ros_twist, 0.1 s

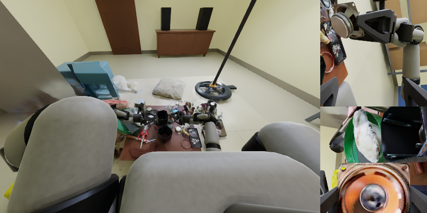R 483 -31 187, 38 85 -35, 12 -43 -90, 63. L 429 102 249, 11 -98 -19, -25 -21 94, 62. Base. Camera 65 62 737, 70 0 -72, 0 -100 0

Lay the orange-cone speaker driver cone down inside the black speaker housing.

right_twist: {linear: {x: -0.031, y: 0.025, z: 0.036}, angular: {x: 0.66, y: 0.13, z: -0.10}}
right_gripper: {position: 0.022}
left_twist: {linear: {x: 0.000, y: 0.000, z: 0.000}, angular: {x: 0.00, y: 0.00, z: 0.00}}
left_gripper: {position: 0.063}
cmd_vel: {linear: {x: 0.000, y: 0.000}, angular: {z: 0.00}}
